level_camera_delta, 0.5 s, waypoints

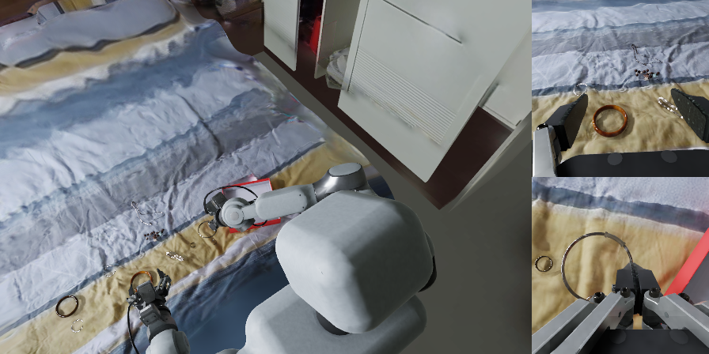R -201 1180 593, -34 89 31, 68 0 73, 2. L -382 1055 340, -48 46 75, 84 -1 54, 83. Camera 1228, 0 82 57, 100 0 0

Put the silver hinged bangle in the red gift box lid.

R547476523501499500498 L419531473485488490485
